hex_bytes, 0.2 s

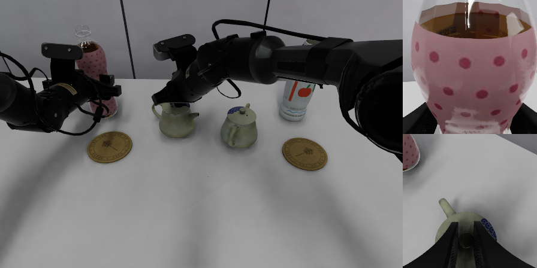R -50 349 494, -40 72 57, 82 0 57, 13. L -238 345 556, 11 29 95, 99 0 -12, 61. Camera 442, 1 68 73, 100 -2 0

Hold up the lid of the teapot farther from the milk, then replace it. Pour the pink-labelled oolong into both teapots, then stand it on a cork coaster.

8487FD7AF808822809FFF8A98097DD7FC80A809A64
